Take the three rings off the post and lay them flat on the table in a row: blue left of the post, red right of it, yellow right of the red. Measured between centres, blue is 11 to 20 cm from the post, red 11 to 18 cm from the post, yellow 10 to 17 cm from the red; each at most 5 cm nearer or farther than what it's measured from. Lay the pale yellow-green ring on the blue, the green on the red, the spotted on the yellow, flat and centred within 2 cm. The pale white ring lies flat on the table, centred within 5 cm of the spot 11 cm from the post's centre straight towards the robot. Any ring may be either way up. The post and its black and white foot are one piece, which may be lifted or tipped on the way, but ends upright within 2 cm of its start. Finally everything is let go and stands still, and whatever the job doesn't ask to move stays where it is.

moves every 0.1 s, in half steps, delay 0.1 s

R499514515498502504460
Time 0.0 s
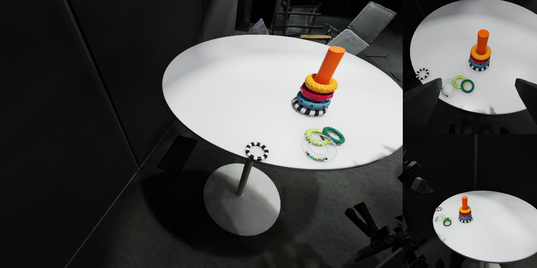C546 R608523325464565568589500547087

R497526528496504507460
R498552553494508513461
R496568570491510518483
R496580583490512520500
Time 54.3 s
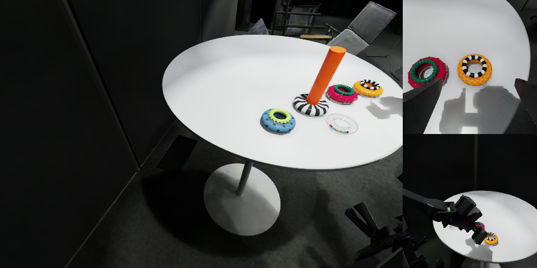C546 R653569381487567573598500517086

hold
hold
hold
hold
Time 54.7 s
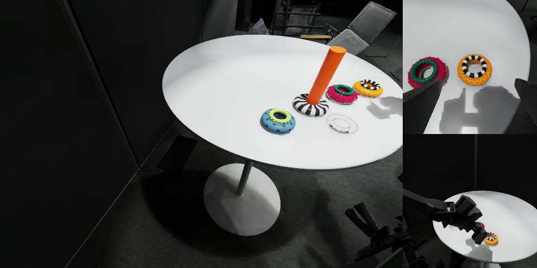C546 R653569381487567573598500517086

hold
hold
hold
hold
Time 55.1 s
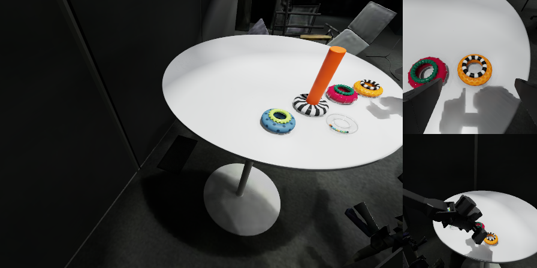C546 R653569381487567573598500517086

done
